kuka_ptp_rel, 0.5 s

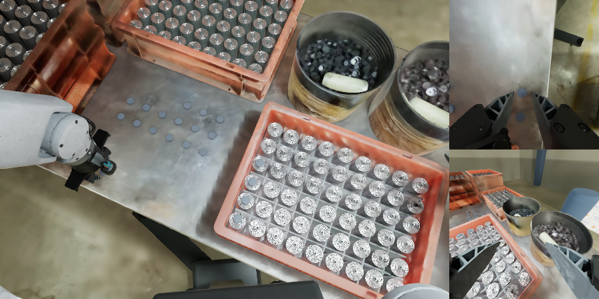R joints 13 57 -8 -127 55 30 49, 251 -413 278, 78 28 -56, 35 -94 1, 78. L joints -32 -59 84 -105 -35 1 -25, 337 290 24, -1 0 -100, -89 46 0, 30. Camera 102 7 793, 33 -2 -95, -8 -100 0

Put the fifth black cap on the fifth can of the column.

L: PTP_REL {A1 1.85, A2 -0.21, A3 -0.40, A4 0.59, A5 0.03, A6 0.90, A7 1.06}
L: GRIP(10.5)
